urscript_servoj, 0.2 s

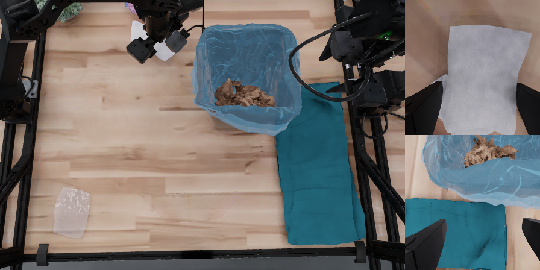R joints 7 57 74 -82 0 1, -17 -263 276, -4 43 -90, 100 9 0, 64. L joints 26 125 95 -62 -5 66, 182 95 42, 7 9 -99, -75 66 0, 57. Camera -286 -10 875, 24 -1 -97, -2 -100 1
servoj([0.1276, 0.9921, 1.2926, -1.4233, 0.0070, 0.0093]) # right
rq_move(50) # right
servoj([0.4476, 2.1785, 1.6599, -1.0753, -0.0877, 1.1485]) # left
rq_move(74) # left

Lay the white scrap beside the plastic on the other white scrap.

rq_move(51) # right
servoj([0.5329, 2.2664, 1.8205, -1.1716, -0.0663, 0.8729]) # left
rq_move(204) # left
